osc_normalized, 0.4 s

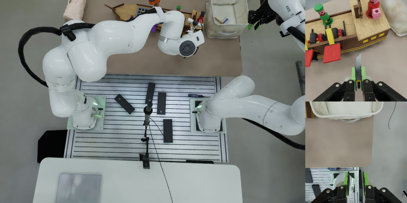R 349 -520 282, 0 1 -100, 0 -100 -1, 29. L 396 -221 101, 68 -15 -72, -33 -94 -12, 11. Camera -240 -26 1003, 25 0 -97, 3 -100 1

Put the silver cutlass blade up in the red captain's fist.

[0.000, 0.000, 0.000, 0.000, 0.000, 0.000, 0.35, 0.235, -0.206, 0.220, -0.205, -0.561, 0.093, 1.00]
